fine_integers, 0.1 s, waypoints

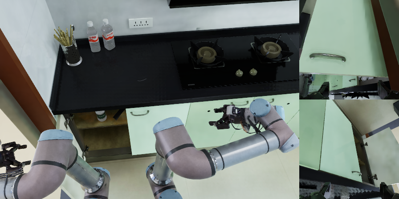R 351 -435 52, 40 73 -55, -83 54 13, 88. L 275 469 0, 33 -82 -47, 93 37 0, 87. Camera -262 -51 1083, 59 -7 -80, -11 -99 0
35074,-43454,5164,-9977,20087,6917,8757,27523,46897,23,12003,17681,-7206,8688

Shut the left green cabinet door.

35109,-43491,5129,-9972,20155,6948,8742,27905,46689,-321,11958,17720,-7193,4721
